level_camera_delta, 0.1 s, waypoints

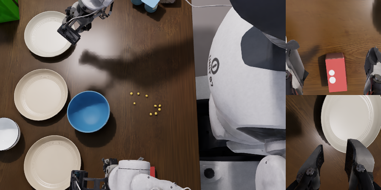R -252 960 504, -56 82 -15, -74 -41 53, 31. L -119 964 -2, -40 91 5, 3 -4 100, 85. Camera 1096, 0 97 26, 100 0 0

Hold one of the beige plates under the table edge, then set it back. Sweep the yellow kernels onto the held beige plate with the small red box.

R507524517524475493499 L548527504497498481499
